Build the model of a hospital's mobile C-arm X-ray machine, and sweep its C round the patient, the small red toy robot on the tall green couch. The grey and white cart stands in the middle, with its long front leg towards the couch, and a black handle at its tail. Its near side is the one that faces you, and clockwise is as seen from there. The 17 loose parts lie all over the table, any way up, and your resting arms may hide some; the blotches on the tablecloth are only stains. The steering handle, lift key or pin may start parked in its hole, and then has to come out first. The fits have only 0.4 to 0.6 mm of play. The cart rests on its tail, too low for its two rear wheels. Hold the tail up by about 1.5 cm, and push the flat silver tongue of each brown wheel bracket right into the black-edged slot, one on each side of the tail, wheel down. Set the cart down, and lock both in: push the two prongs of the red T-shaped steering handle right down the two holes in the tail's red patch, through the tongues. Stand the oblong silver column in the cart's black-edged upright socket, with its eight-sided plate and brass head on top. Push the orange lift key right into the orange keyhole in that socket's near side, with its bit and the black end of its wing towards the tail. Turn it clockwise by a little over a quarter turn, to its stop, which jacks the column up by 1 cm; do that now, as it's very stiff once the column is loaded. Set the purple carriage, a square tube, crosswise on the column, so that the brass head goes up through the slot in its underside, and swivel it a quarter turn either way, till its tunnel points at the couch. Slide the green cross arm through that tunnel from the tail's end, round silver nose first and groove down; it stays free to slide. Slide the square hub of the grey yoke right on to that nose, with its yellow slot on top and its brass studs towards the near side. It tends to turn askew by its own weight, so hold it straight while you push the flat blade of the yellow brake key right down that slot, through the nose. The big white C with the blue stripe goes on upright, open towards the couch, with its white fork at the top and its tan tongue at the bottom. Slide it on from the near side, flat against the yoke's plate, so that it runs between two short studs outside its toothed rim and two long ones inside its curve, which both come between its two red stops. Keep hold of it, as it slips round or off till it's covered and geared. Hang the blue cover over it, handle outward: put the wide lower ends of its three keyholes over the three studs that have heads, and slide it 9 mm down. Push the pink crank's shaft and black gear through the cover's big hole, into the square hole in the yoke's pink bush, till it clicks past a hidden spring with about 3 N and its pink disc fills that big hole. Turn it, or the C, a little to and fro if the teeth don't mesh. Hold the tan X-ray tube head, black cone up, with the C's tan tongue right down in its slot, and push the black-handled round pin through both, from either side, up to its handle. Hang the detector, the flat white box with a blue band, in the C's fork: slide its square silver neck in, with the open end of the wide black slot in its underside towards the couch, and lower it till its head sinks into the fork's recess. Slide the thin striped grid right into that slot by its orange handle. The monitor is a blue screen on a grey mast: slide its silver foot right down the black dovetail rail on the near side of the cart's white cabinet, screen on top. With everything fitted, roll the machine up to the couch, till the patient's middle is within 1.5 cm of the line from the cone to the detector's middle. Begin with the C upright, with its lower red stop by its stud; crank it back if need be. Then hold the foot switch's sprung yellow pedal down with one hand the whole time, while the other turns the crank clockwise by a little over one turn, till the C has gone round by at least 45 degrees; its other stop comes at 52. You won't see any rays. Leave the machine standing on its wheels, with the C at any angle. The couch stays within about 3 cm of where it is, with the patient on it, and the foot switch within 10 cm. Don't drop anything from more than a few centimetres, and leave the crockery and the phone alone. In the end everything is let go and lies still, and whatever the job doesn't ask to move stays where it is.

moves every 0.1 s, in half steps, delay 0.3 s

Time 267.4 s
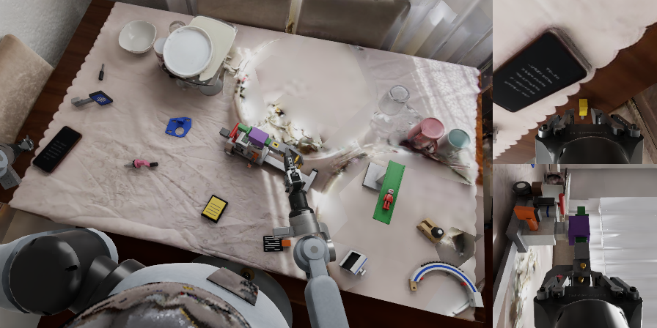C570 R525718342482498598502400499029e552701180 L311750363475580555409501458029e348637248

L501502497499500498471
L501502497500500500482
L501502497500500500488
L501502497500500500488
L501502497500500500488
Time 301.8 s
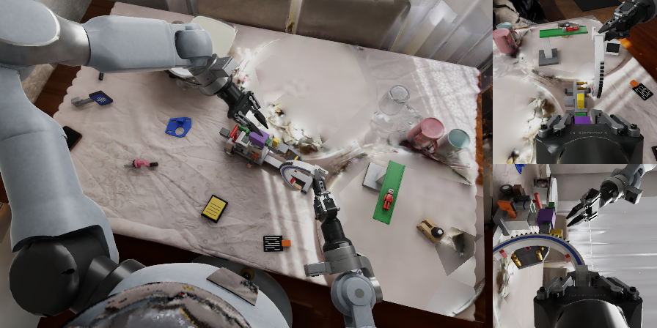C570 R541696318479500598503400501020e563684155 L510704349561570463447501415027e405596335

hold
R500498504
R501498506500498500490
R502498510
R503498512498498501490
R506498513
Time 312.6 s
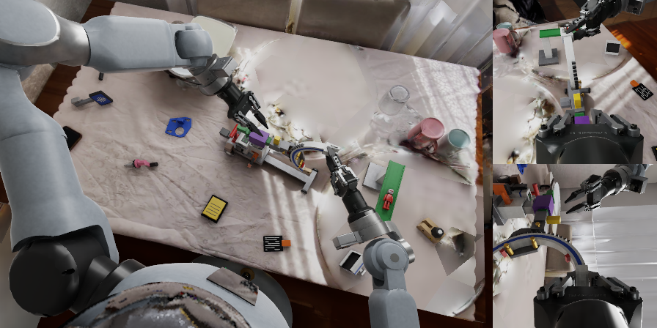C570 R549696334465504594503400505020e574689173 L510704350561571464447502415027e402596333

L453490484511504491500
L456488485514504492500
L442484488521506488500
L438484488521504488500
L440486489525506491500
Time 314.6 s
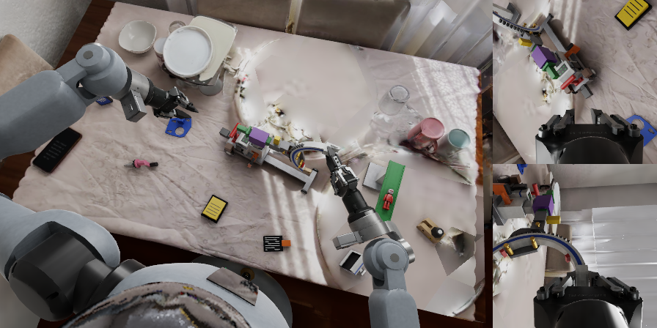C570 R549696334465504594503400505020e574689173 L459703363549586516419552471027e355635290

L486544498513512514507
L482556508522516519506
L488548497511512515500
L486546498513512514500
L480554513522516521500e504476520
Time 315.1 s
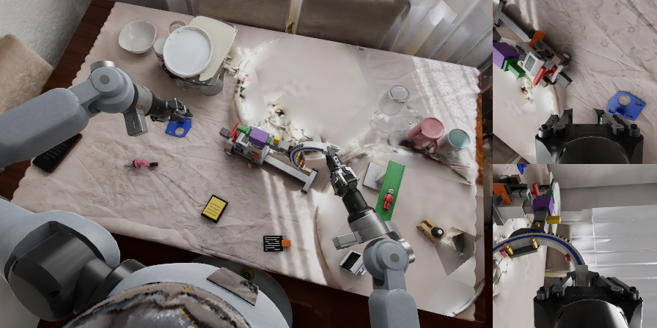C570 R549696334465504594503400505020e574689173 L452717367537589528408540494036e355634290

L476566504522518525500
L477556512526518524500
L488532503515510513500
L482528504512508512500e542414565
L484524518517508514500e552420573
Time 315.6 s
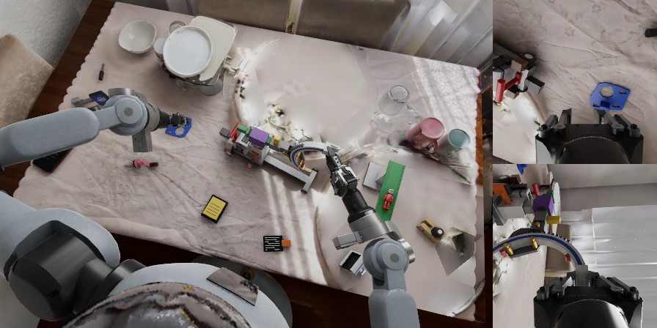C570 R549696334465504594503400505020e574689173 L447731370525587542403522512037e358625297

L480530513516510517500
L481524511514508511500
L483516510510506509500
L488512512508504508500
L491510510507504506500
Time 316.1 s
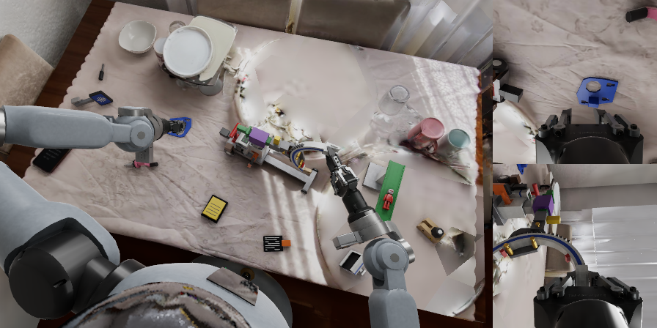C570 R549696334465504594503400505020e574689173 L442737373519584552403509521037e367610311

L491508510507504506500
L492506506506502504500
L492504508506502504500
L492506508506502504500
L495504509
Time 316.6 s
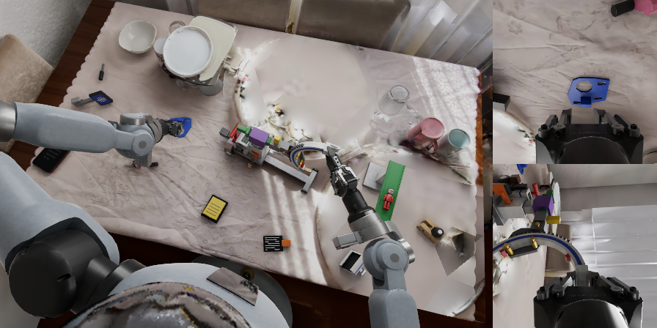C570 R549696334465504594503400505020e574689173 L439739376517581556403503524037e370609315

L497502503
hold
hold
hold
L502506504
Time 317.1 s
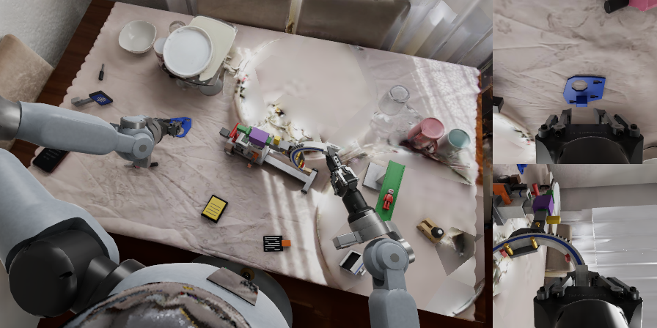C570 R549696334465504594503400505020e574689173 L438740377515580559403500525037e372609317

L501510508
L501508506
L501508506
L503510507501500502500
L502512510
L501512508
L500514509
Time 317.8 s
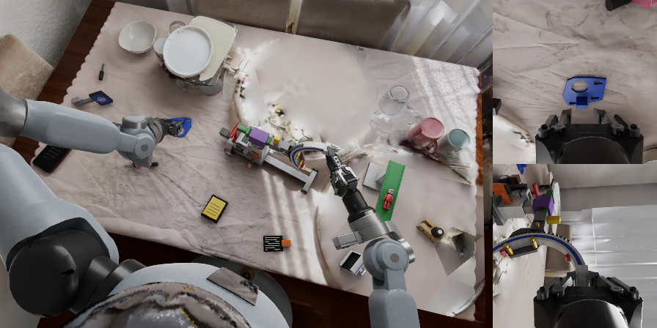C570 R549696334465504594503400505020e574689173 L438742378515579559403500525037e375609319

L501510508
L501508508
L501510508
L502512510
L502512510
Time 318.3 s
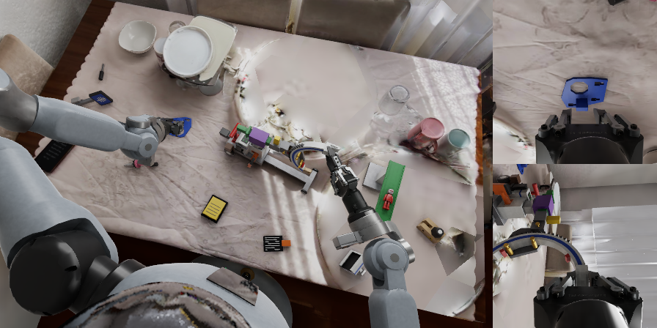C570 R549696334465504594503400505020e574689173 L439745380515579559403499525037e378610322

L501510508
L501510508
L501510508
L502510510
L501510508
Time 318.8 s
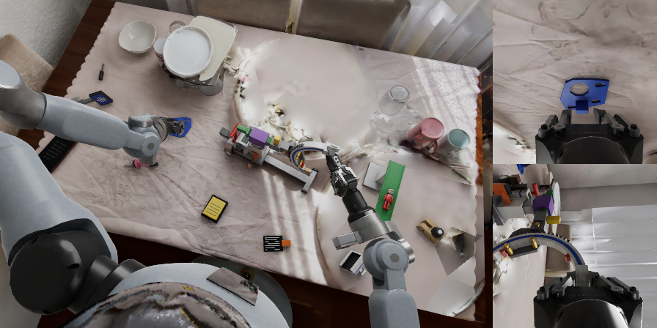C570 R549696334465504594503400505020e574689173 L439748382515579559403499525037e381611325

L503508507
L502508505
L502504504
hold
L500500500500500500463
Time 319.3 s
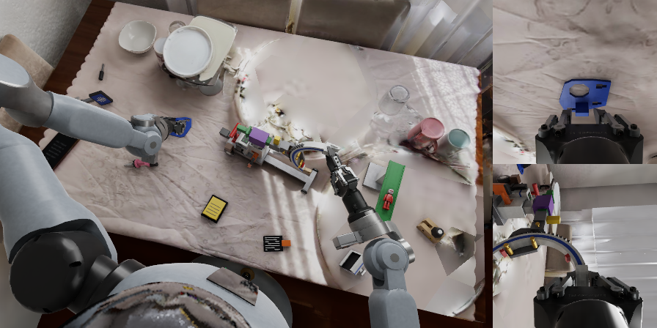C570 R549696334465504594503400505020e574689173 L439750384515579559403499525037e383612326

L500500500500500500463
L500500500500500500474
L500500500500500500479
L500500500500500500479
L500500500500500500479
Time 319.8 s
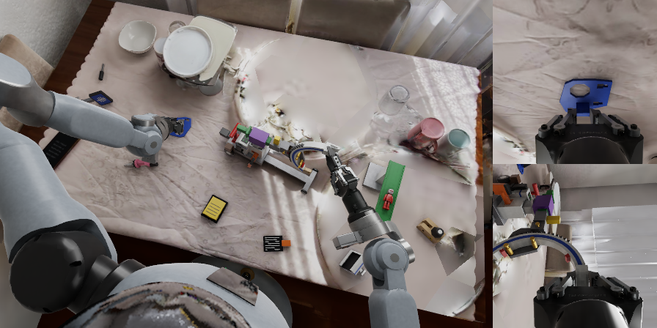C570 R549696334465504594503400505020e574689173 L440750384515579559403499525022e383612326

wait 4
L500494500
L500488500
L502470499497498499490
L501458497497496497490
L504446500495490489490
L504442498490486483490
L503440501488480477490
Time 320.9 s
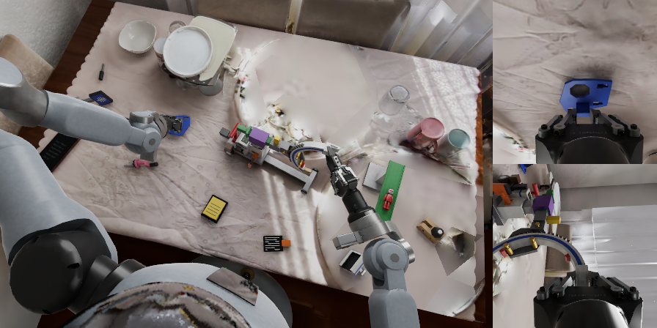C570 R549696334465504594503400505020e574689173 L439746385514580559403500524022e380611323

L505442502486476473490
L505446498484476474490
L505448498484478474490
L509452496484478474490
L509454496482476475490
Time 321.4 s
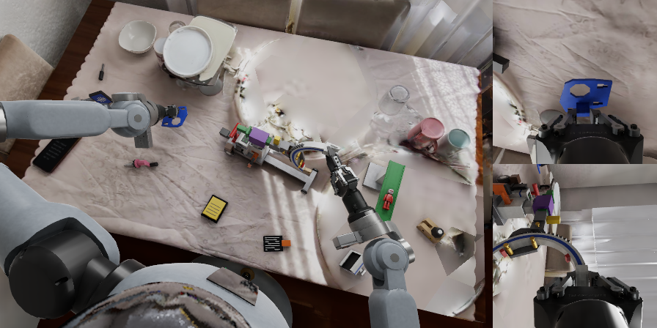C570 R549696334465504594503400505020e574689173 L438731384519584551402520504022e363616306

L511458491480478476490
L510464489480480476490
L509472485479480477490
L509476481479480477490
L512480477477482477490
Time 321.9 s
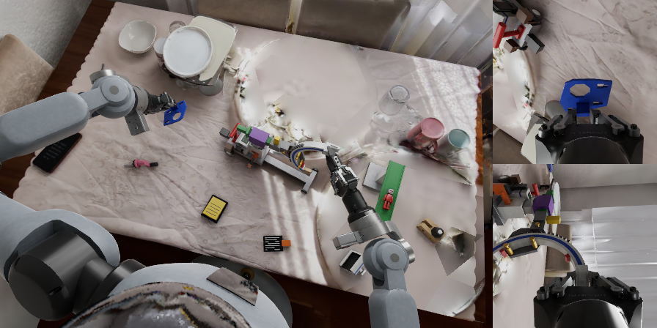C570 R550696334465504594503400505020e574689173 L440722381529587540411540479022e355631291

L514486472475482478490
L516488471475484478490
L518494466473484479490
L519496463471486480490
L520498462471486480490
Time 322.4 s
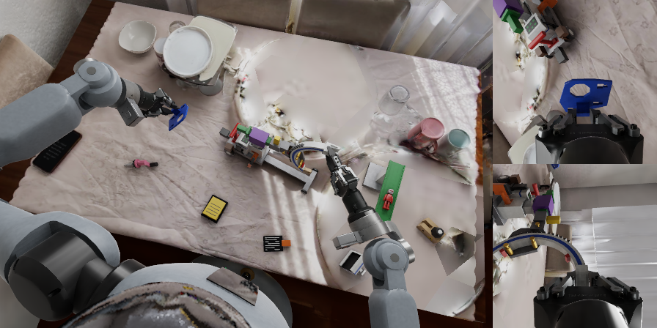C570 R550696334465504594503400505020e574689173 L444718373542587526426549454022e354637286

L521500460471488480490
L524504456470488481490
L526504455469488483490
L528504455467488484490
L531502456469490483490
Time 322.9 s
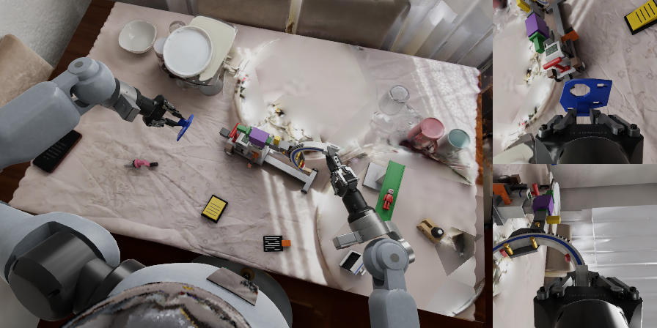C570 R550696334465504594503400505020e574689173 L450717363555583510440547435022e354639285

L529504457469490483490e505508506
L528504455467490486490e505508506
L531504456467490486490
L532502455466490487490
L532502455466490487490
